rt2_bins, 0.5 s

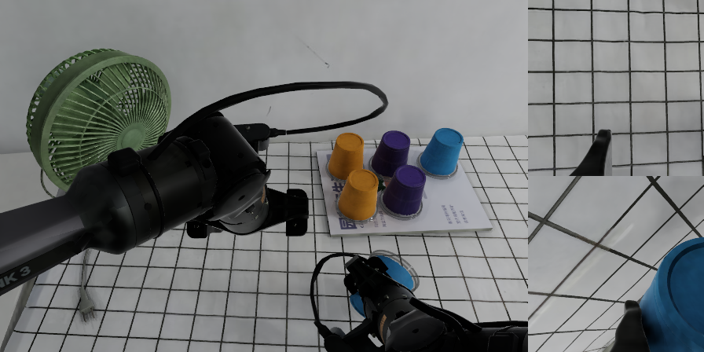R 253 -109 70, 66 -5 -75, 60 64 48, 60. L 305 64 173, 41 -8 -91, -5 -100 6, 87. Camera 13 37 584, 67 2 -74, 0 -100 -3

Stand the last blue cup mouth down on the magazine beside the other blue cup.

0 166 95 132 181 140 87 146 128 128 128 128 128 128 26
